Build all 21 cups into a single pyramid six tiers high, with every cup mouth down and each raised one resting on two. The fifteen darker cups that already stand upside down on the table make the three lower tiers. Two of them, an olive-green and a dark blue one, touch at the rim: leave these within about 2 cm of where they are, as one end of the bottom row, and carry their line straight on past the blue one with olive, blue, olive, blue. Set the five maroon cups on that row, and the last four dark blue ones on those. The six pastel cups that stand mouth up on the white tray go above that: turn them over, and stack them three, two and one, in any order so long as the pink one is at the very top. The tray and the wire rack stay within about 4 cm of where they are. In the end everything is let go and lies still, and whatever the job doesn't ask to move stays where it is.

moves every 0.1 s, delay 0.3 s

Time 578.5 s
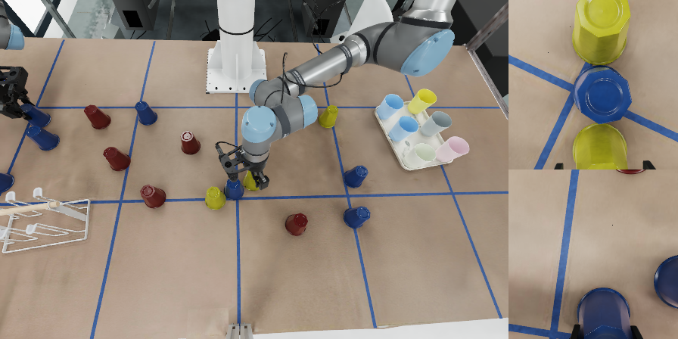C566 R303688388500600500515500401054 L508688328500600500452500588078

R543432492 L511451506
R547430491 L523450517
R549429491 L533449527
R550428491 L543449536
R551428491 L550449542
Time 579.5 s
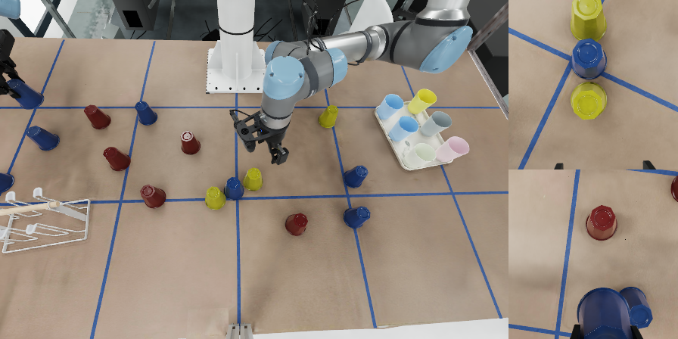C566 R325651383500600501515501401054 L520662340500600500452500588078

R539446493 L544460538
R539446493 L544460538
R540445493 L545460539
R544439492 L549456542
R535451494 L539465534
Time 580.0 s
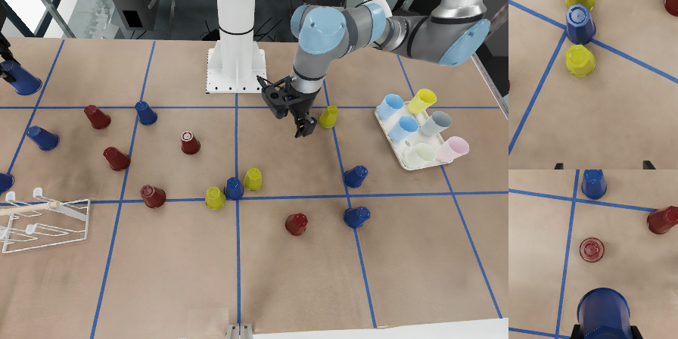C566 R340630379500600501515501401054 L536648354500600500452500588078

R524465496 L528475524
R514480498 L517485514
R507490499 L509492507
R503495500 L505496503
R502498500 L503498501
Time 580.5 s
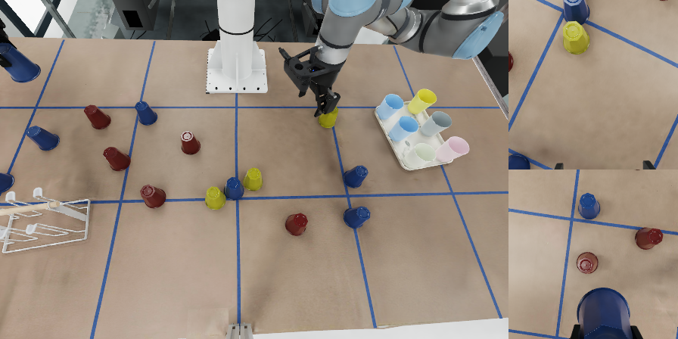C566 R351615377500600501515501401054 L548637364500600500452500588078

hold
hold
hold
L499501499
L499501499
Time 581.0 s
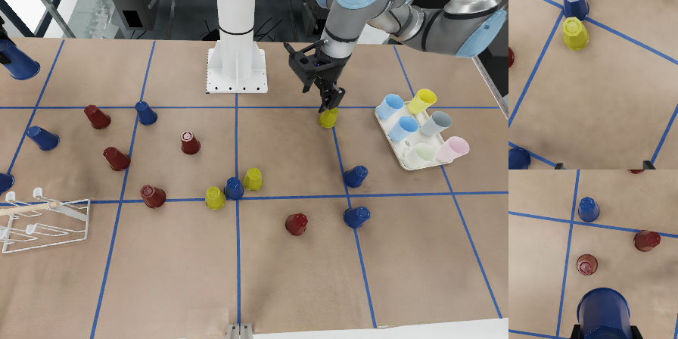C566 R352613377500600500515501401054 L550635366500600500452500588078

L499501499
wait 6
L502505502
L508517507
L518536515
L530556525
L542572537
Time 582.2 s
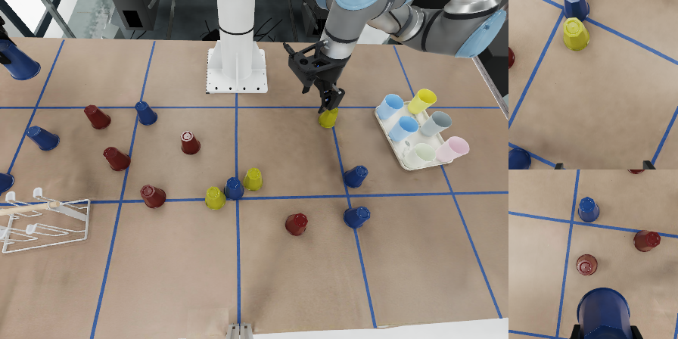C566 R352613377500600500515500401054 L550636365500600500452500588078

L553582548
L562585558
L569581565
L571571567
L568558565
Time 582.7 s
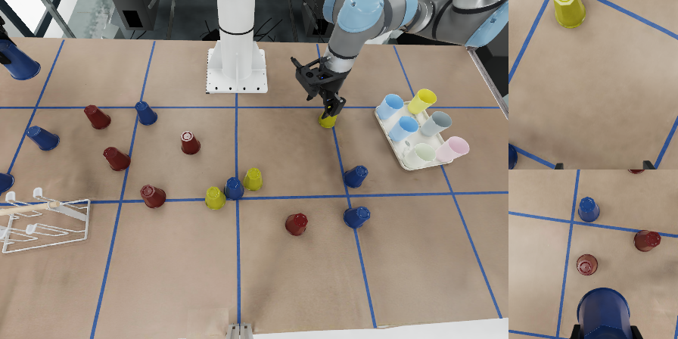C566 R352614377500600501515501401054 L559653373500600500452500588078

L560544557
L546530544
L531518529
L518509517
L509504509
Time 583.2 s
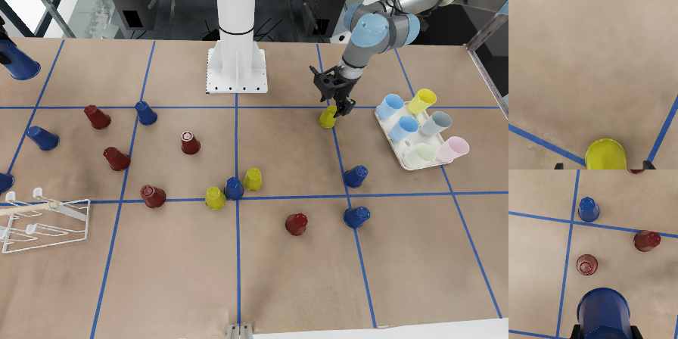C566 R352613377500600501515501401054 L579674391500600500452500588078

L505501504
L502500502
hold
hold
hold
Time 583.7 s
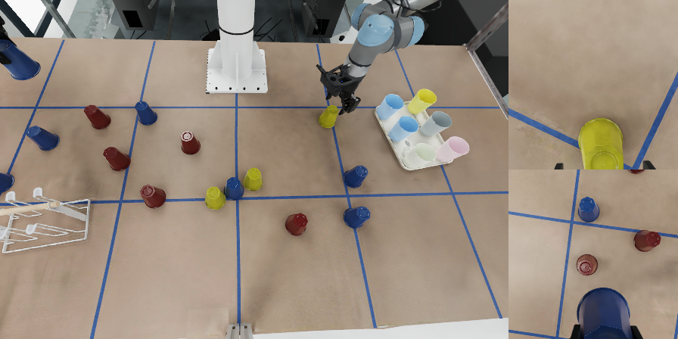C566 R352613377500600501515501401054 L586677397500600500452500588078

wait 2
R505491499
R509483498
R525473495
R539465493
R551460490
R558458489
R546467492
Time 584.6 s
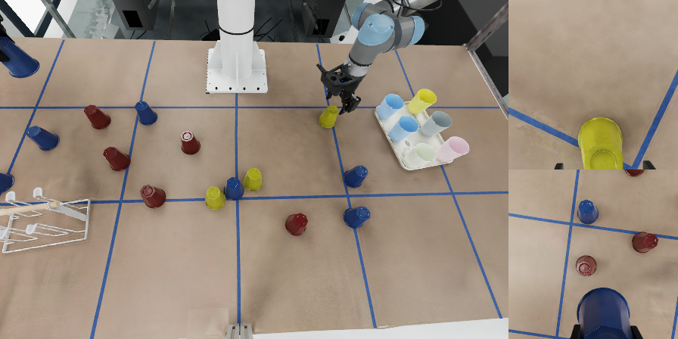C566 R355610376500600500515500401054 L586677397500600500452500588078

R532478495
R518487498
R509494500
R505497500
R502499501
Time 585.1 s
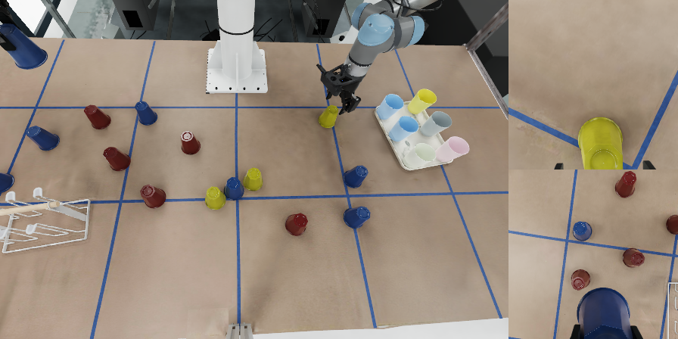C566 R369599373500600500515500401054 L586677397500600500452500588078

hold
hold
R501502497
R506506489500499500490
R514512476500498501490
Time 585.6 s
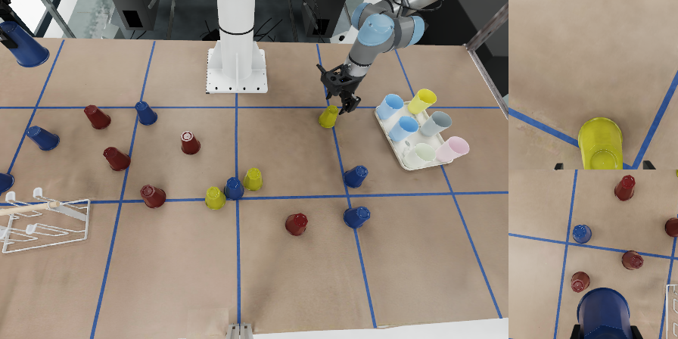C566 R370598373500600500515500401054 L586677397500600500452500588078

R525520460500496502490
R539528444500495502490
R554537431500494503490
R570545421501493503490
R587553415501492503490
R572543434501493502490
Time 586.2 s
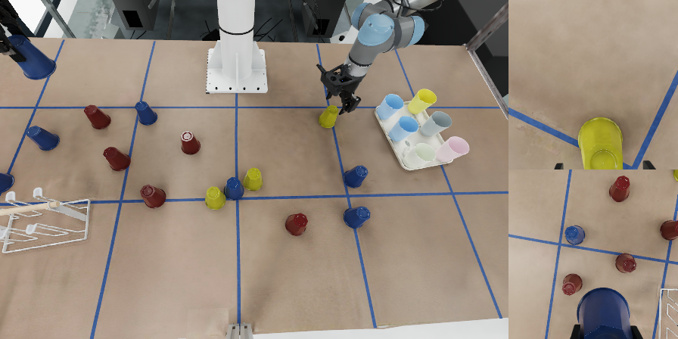C566 R376602365499600501517501402054 L586677397500600500452500588078

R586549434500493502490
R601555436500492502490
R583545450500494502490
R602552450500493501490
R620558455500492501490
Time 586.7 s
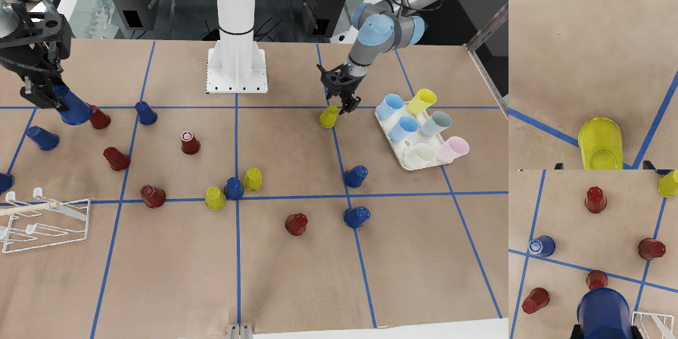C566 R400617340495600501525502403054 L586677397500600500452500588078

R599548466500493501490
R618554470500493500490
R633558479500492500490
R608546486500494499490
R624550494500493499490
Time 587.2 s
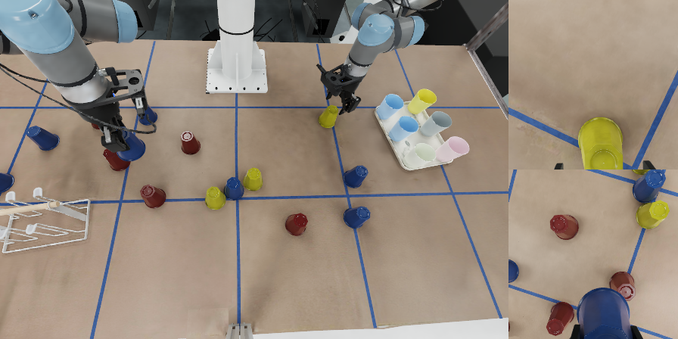C566 R429632326494600501532503405054 L586677397500600500452500588078

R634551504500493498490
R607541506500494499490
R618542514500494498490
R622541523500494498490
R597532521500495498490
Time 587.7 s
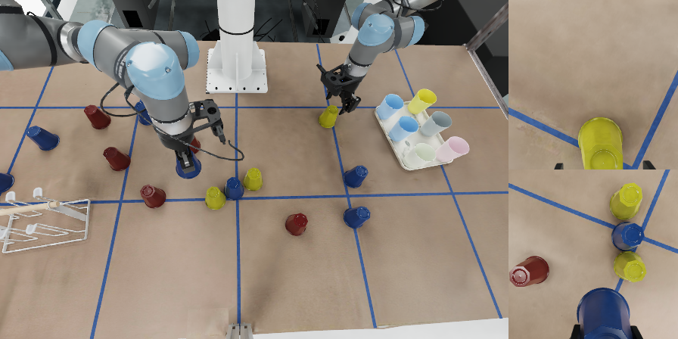C566 R465647322495600501539503408054 L586677397500600500452500588078

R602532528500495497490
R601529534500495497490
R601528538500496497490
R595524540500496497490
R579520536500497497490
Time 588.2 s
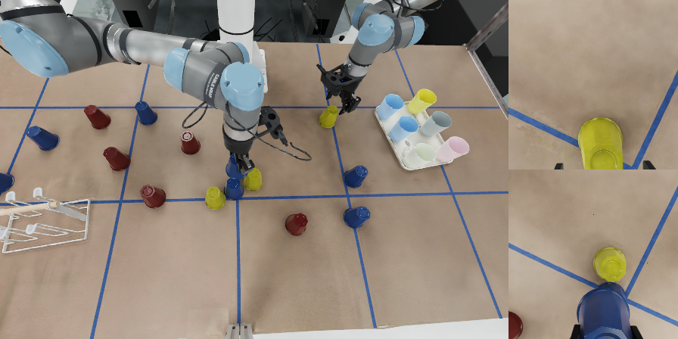C566 R498658327497600500544502410054 L586677397500600500452500588078

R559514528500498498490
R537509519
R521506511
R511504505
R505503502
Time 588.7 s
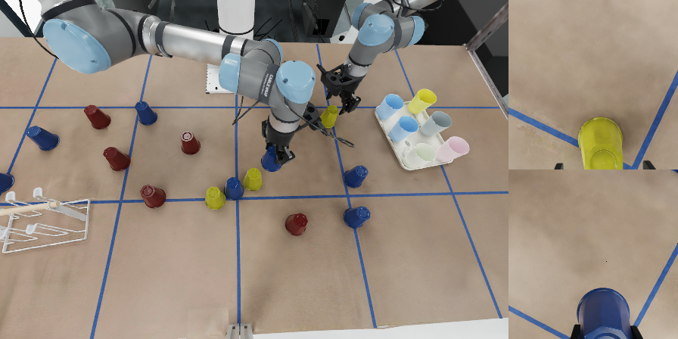C566 R525664337499600500547500412054 L586677397500600500452500588078

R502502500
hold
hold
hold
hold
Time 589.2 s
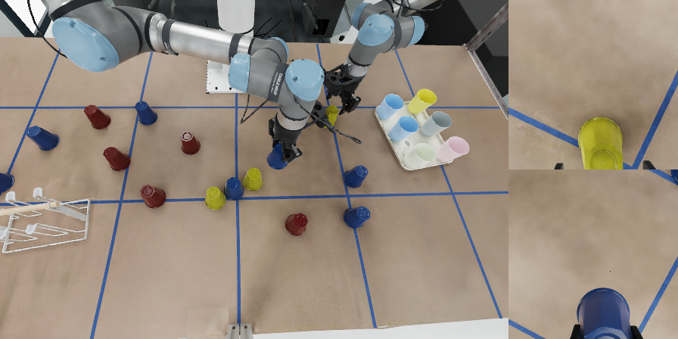C566 R529665339500600500547500412054 L586677397500600500452500588078

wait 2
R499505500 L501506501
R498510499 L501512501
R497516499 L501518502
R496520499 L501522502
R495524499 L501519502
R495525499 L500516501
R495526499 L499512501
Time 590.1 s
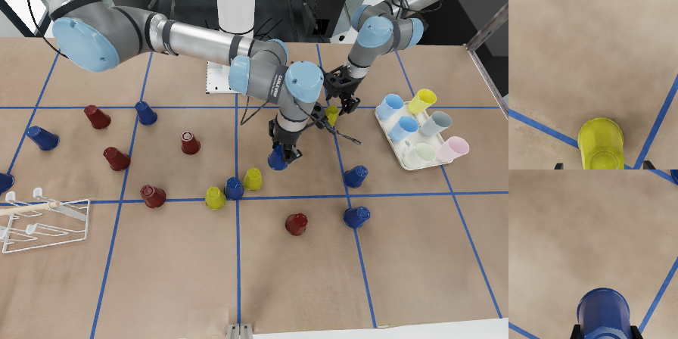C566 R529667339500600500548500412054 L586679397500600500452500588078

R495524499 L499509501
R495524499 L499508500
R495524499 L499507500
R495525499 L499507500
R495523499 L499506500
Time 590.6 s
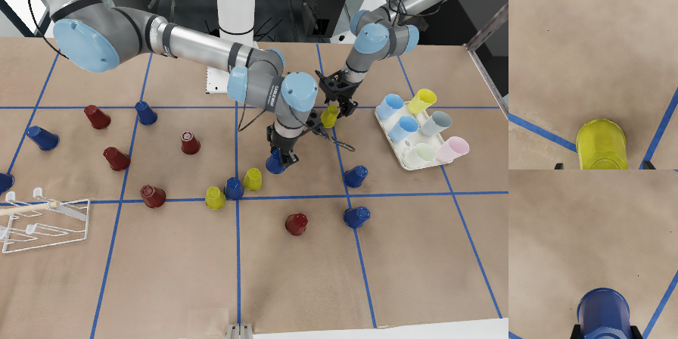C566 R528674338500600500548500412054 L586684398500600500452500588078

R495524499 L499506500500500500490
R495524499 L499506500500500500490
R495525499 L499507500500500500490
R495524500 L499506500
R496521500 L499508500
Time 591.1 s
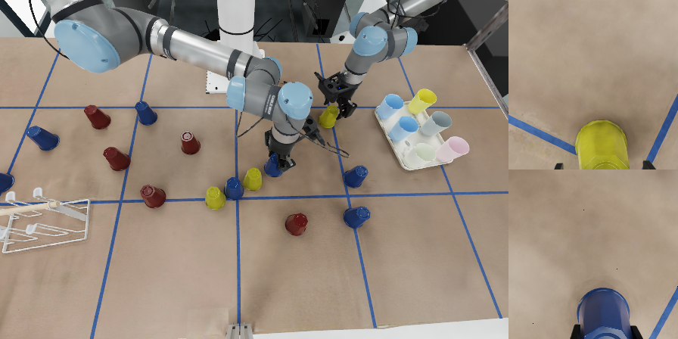C566 R527680338500600500548500412054 L586685398500600500452500588078

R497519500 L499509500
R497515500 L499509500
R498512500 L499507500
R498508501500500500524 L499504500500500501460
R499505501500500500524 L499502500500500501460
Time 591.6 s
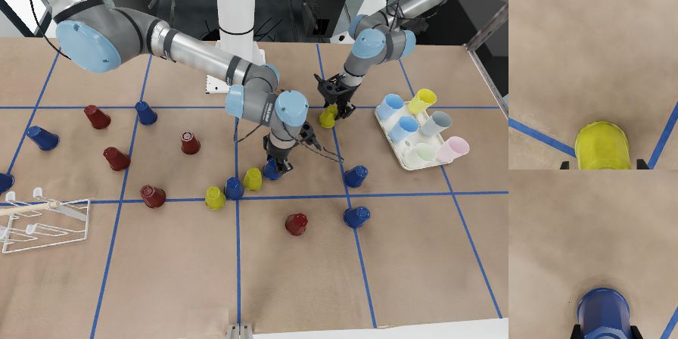C566 R526686338500600500548500412054 L586687397500600500452500588068

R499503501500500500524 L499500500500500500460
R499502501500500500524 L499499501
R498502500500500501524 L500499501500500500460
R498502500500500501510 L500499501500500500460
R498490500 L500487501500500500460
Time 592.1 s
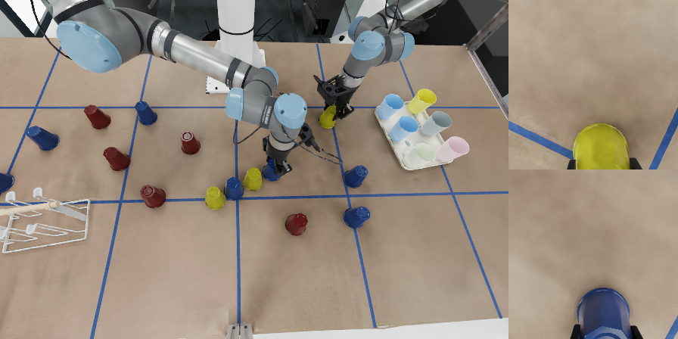C566 R526688338500600500548500412061 L586689397500600500452500588055

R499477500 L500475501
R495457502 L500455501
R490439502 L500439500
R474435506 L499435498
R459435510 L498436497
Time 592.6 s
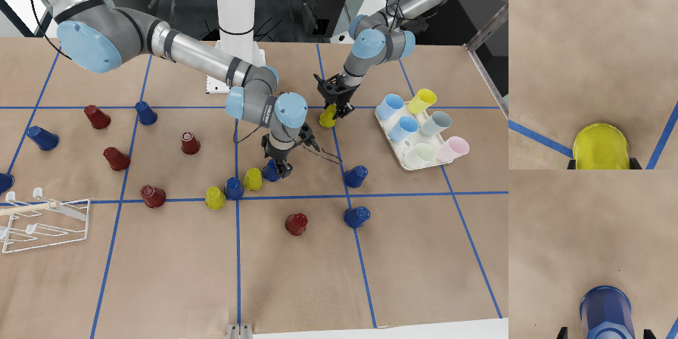C566 R526686338499600500548500412078 L586686398500600500452500588055

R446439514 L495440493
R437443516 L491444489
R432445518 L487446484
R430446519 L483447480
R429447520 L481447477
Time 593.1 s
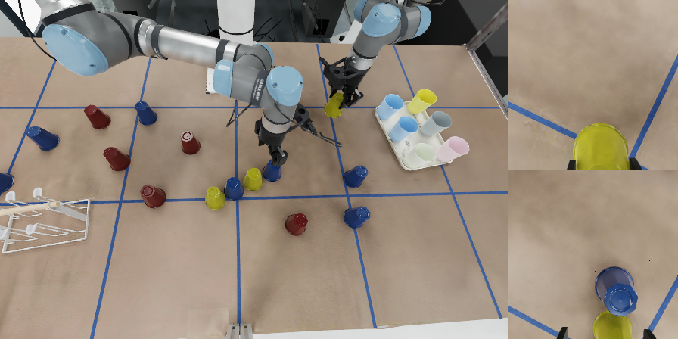C566 R518669341499600500548500412078 L585669397500600500452500588055

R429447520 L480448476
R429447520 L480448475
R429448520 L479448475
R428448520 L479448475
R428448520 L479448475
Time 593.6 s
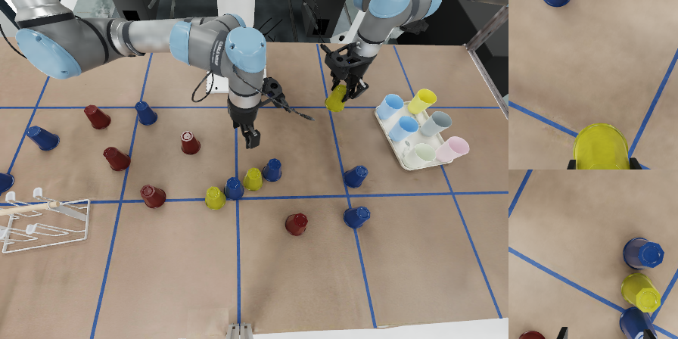C566 R497653347499600500548500412078 L580653391500600500452500588055

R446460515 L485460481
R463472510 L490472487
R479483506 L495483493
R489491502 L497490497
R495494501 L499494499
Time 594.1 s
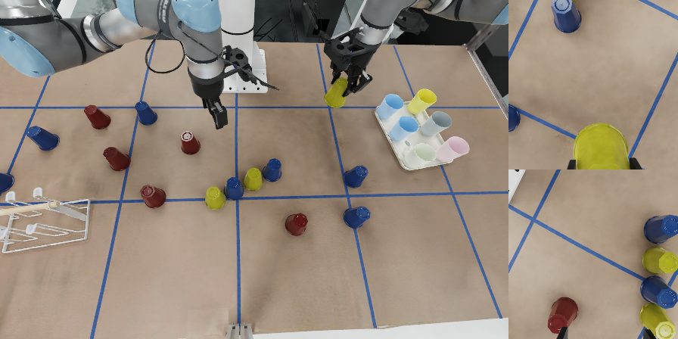C566 R477639353499600500548500412078 L574639384500600500452500588055

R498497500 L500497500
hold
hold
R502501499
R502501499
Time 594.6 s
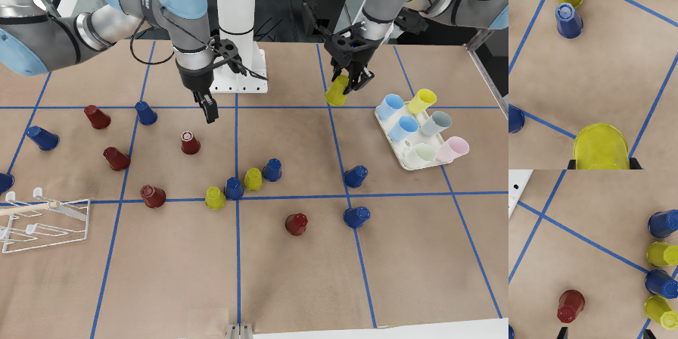C566 R472636354499600500548500412078 L573636382500600500452500588055

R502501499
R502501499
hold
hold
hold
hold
